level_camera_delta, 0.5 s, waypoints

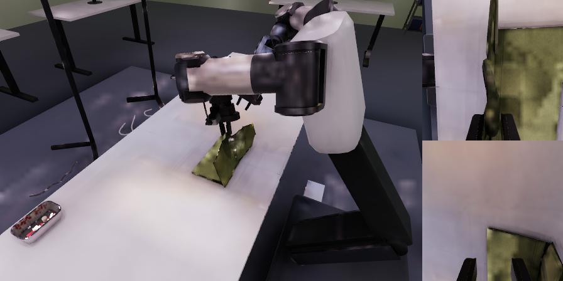R 141 599 1026, -31 94 15, 84 34 -42, 30. L 61 605 825, 18 92 -36, -86 33 39, 12. Camera 755, 0 61 79, 100 0 0

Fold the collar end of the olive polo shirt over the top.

R500500500500500500501 L479513512502504500496
